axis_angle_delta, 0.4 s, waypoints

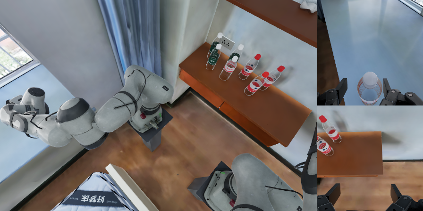R 347 -362 406, 49 1 -87, -1 -100 -1, 88. L -629 799 52, -64 31 -70, 43 90 0, 66. Camera -265 -29 1004, 30 31 -90, 71 -71 0

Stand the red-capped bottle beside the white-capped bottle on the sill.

left position: 7.8 -6.3 10.3; rotation: -0.23 -0.43 -0.87 3.3; gripper: 6.5
